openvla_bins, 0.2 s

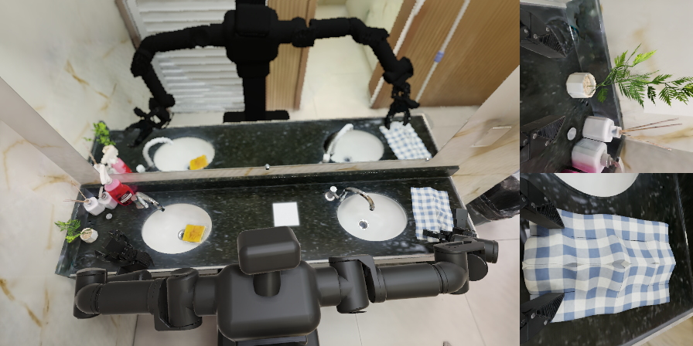R 809 276 1287, 9 5 99, 99 13 -10, 94. L -694 301 1237, -86 -18 47, 41 -80 44, 87. Camera 1272, -1 -49 -87

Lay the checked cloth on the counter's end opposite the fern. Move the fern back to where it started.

128 129 133 127 128 129 255 135 130 124 128 128 128 209
